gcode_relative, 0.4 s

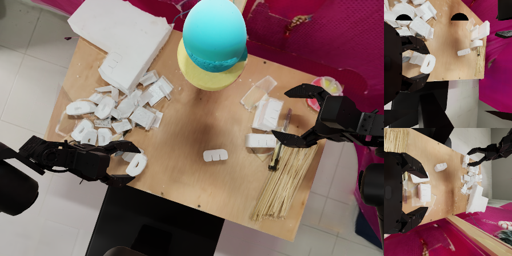R 438 -209 131, 0 57 -82, 100 -1 0, 96. L 179 118 57, 6 -57 -82, -99 -11 1, 68. Camera 309 -18 749, 3 2 -100, 32 -95 0

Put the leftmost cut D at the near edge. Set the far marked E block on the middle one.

T1 G91 G1 X-0.9 Y0.5 Z-1.3 A0.0 B0.0 C0.0 S95.8
T2 G91 G1 X-3.0 Y-28.3 Z-27.5 A0.1 B0.2 C-1.2 S55.6
